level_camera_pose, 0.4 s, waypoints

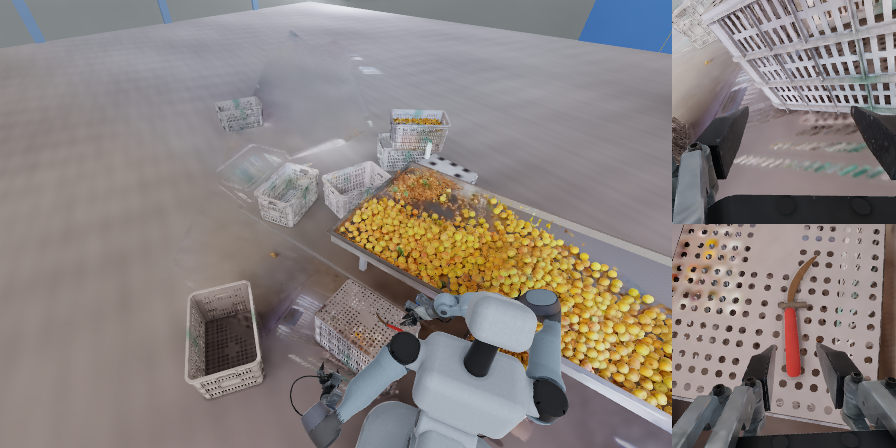R 328 1414 854, -47 85 25, 47 0 88, 35. L -28 1565 696, 3 38 92, 86 47 -22, 80. Camera 1771, 0 67 74, 100 0 0
R582854464453585525547500588035 L493891424503538592586547478080

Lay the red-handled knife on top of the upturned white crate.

R582851463453585525546500589036
